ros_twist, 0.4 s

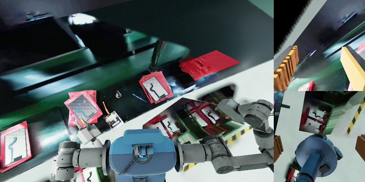R 213 -489 374, 26 2 -96, -67 -72 -19, 68. L 238 405 242, 74 64 18, 55 -44 -71, 40. Camera -81 23 1202, 49 -1 -87, -4 -100 -1

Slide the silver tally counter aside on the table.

right_twist: {linear: {x: 0.000, y: 0.000, z: 0.000}, angular: {x: 0.00, y: 0.00, z: 0.00}}
right_gripper: {position: 0.068}
left_twist: {linear: {x: 0.055, y: -0.041, z: -0.032}, angular: {x: -0.10, y: 0.00, z: -0.13}}
left_gripper: {position: 0.040}
